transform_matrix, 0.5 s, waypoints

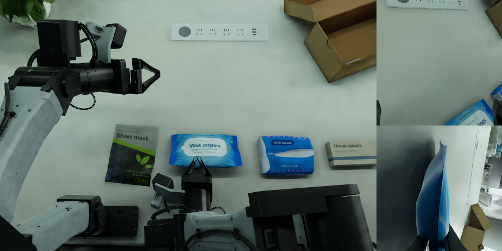R 133 -10 45, 89 -1 -45, 45 1 89, 12. L 312 120 168, 44 -62 -65, -33 -79 52, 98. Camera 2 2 717, 32 1 -95, 0 -100 -1
right matrix: 0.004 0.446 0.895 0.133 1.000 0.014 -0.012 -0.010 -0.018 0.895 -0.446 0.045; gripper: 0.012
left matrix: 0.834 -0.327 0.444 0.312 0.019 -0.787 -0.616 0.120 0.551 0.522 -0.651 0.168; gripper: 0.098

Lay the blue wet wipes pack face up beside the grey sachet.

right matrix: 0.002 0.457 0.889 0.133 1.000 0.001 -0.003 -0.008 -0.002 0.889 -0.457 0.040; gripper: 0.036
left matrix: 0.889 -0.078 0.451 0.274 -0.023 -0.992 -0.126 0.238 0.457 0.101 -0.883 0.264
